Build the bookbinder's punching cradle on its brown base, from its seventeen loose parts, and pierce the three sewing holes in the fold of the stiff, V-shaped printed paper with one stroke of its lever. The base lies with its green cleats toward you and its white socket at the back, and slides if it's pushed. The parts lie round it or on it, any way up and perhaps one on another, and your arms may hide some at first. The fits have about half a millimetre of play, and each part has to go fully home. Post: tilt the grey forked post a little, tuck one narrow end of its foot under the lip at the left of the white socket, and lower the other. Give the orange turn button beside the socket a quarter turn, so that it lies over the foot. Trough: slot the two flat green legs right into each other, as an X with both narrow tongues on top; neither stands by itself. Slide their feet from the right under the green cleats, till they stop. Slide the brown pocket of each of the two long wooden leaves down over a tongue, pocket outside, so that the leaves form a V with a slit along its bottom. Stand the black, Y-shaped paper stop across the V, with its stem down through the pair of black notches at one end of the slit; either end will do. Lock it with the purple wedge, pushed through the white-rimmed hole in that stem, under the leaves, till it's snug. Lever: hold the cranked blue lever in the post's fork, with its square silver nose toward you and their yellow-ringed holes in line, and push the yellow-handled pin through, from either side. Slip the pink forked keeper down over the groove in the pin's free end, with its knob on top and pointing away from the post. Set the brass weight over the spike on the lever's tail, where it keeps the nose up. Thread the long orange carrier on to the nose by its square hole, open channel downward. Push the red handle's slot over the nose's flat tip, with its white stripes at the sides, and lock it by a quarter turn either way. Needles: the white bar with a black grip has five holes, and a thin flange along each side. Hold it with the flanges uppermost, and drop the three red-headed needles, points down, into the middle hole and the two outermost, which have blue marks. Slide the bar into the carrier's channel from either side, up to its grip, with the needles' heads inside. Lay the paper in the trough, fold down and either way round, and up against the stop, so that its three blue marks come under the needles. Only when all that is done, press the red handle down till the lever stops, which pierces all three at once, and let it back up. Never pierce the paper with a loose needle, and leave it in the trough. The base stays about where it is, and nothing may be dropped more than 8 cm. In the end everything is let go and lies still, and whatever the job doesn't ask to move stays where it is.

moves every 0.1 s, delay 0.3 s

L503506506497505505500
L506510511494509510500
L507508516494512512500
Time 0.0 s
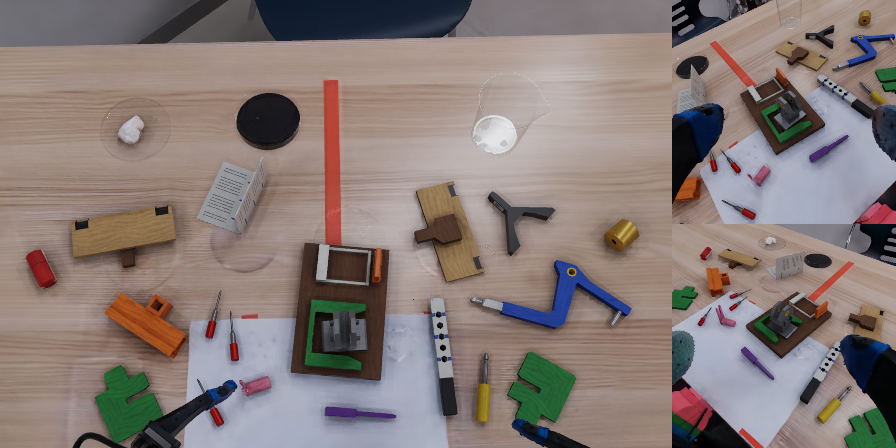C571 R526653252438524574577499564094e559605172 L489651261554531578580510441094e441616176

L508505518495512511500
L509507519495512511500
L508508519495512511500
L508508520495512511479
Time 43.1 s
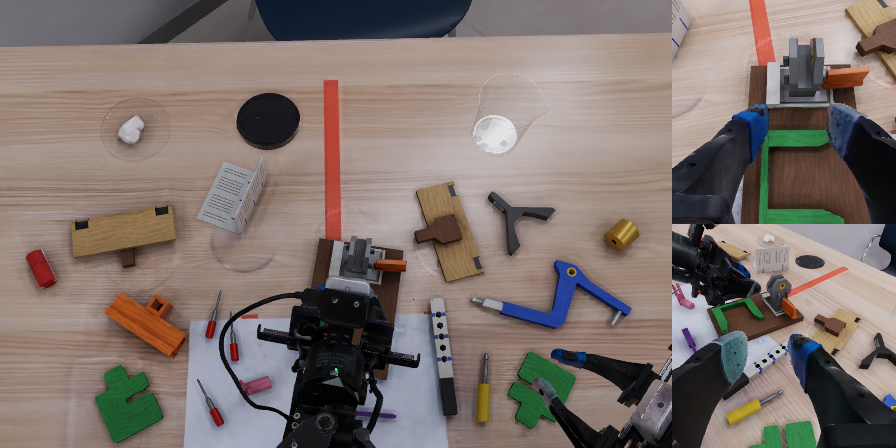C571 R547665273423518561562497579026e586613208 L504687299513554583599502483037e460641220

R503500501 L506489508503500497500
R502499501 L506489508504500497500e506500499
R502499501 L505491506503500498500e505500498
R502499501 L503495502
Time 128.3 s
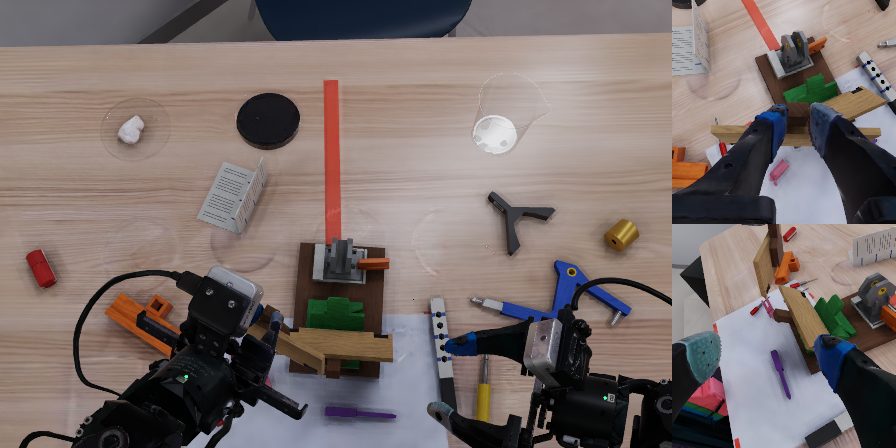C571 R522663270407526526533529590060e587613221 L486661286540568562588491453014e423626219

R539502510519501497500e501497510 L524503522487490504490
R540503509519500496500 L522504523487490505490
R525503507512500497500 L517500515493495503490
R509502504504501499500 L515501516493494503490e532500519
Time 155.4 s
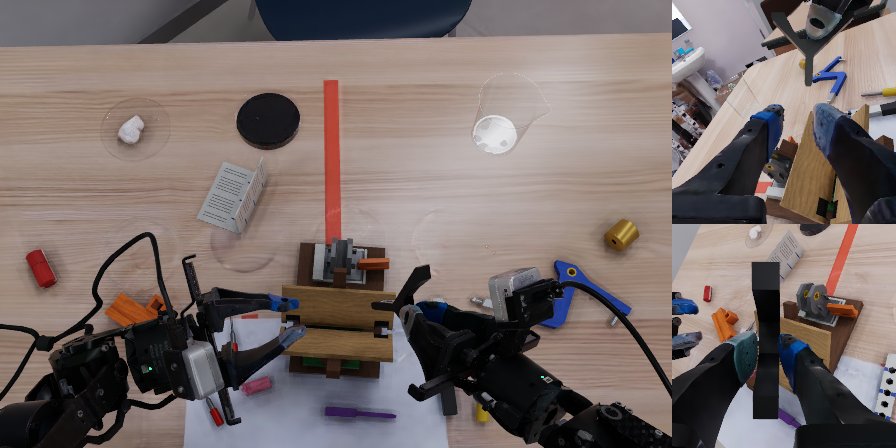C571 R515662287439546565577554534013e585616222 L489662283595501530526542413019e426627229

R498507500492506493490 L461507489490493501500
R496504501493506493490 L460508490490493501500
R495505500493505494490e486516501 L459508489490493501500
R496502500496503497490e488512497 L472506493493495501500
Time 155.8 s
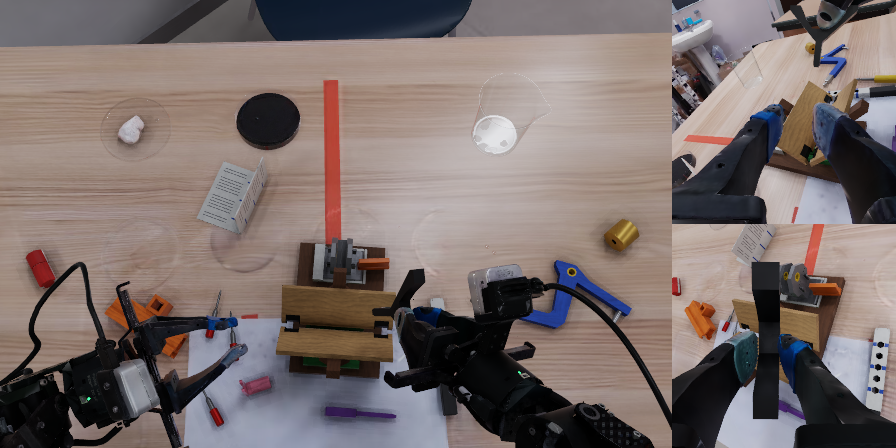C571 R515665287450558564584549522013e582620221 L477663279593503538535532412019e421623224

R498502501496504497490 L474505493493495501500
R500506499494504494490 L472504493493494500500
R497504501495504495490 L470505492493494501500
R497503501496503496490e489510502 L475505493494495501500
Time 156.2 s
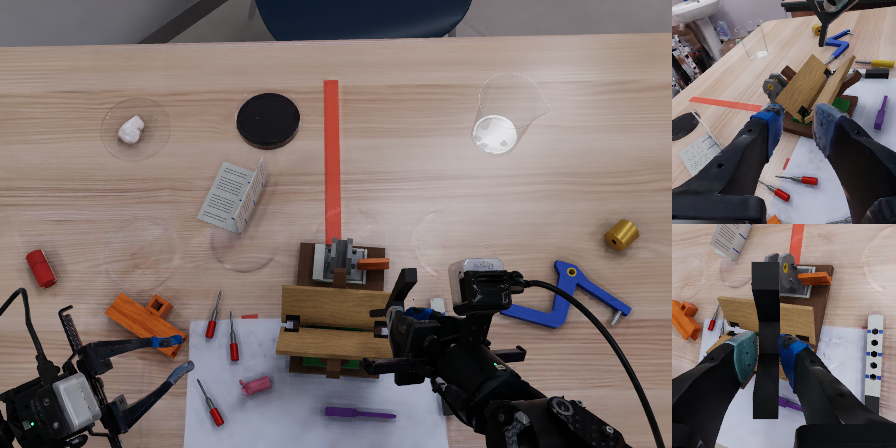C571 R514668286460568561590543511013e577625223 L464664276589507545542521412019e417619220

R498502501497502497490e487511495 L482503495496497500500
R501506501494505495490 L490502498497498500500
R501512498491508493490 L495501499
R499511497491508495490e460521485 L498500500
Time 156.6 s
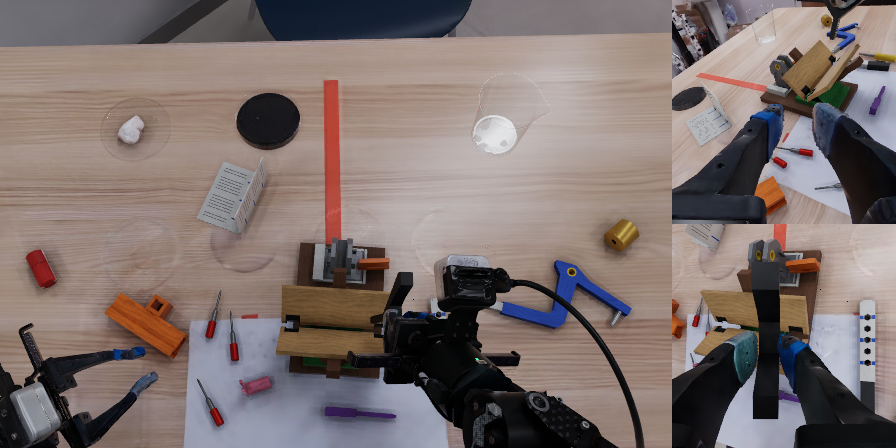C571 R513669287467574559593537506013e571629223 L455666273586511549548515413019e415617218

R500510498494505497490
R501508500497503499490
R501507499
R501506500e485505489
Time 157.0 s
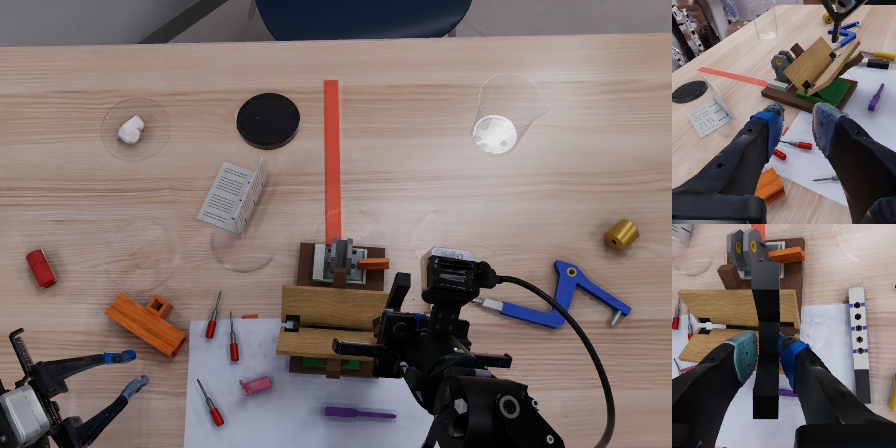C571 R513673287477581554596529497013e561636218 L454666273586511550548514413019e415617218

R500507499e481505486
R499508497
R500505497
R501502499
